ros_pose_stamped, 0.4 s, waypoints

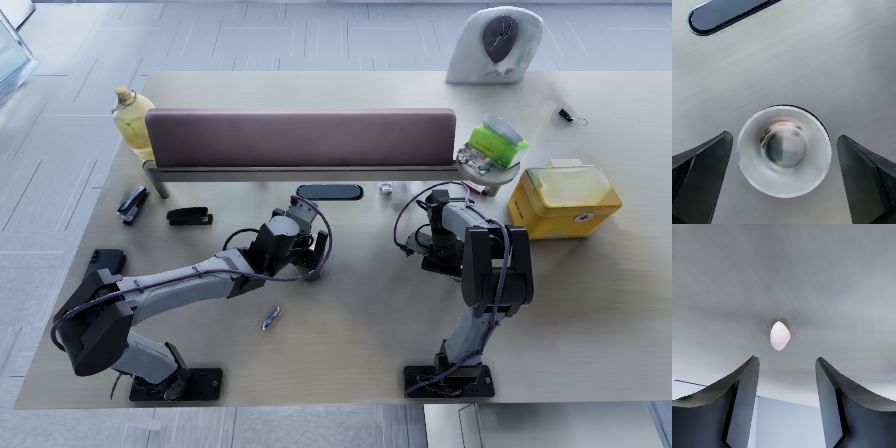R 265 -380 44, -9 -26 -96, 92 -40 2, 46. L 300 16 146, 76 -43 -49, -50 -86 -2, 86. Camera -177 -48 954, 55 -1 -84, -1 -100 0
right_pose: {position: {x: 0.2648, y: -0.3803, z: 0.0439}, orientation: {x: 0.828, y: 0.543, z: -0.107, w: 0.084}}
right_gripper: {position: 0.0461}
left_pose: {position: {x: 0.3005, y: 0.0162, z: 0.1464}, orientation: {x: 0.831, y: -0.229, z: 0.490, w: 0.125}}
left_gripper: {position: 0.0860}

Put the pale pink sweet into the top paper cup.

right_pose: {position: {x: 0.2542, y: -0.3891, z: 0.0092}, orientation: {x: 0.837, y: 0.529, z: -0.116, w: 0.077}}
right_gripper: {position: 0.0462}
left_pose: {position: {x: 0.2967, y: 0.0214, z: 0.1598}, orientation: {x: 0.838, y: -0.234, z: 0.478, w: 0.120}}
left_gripper: {position: 0.0870}
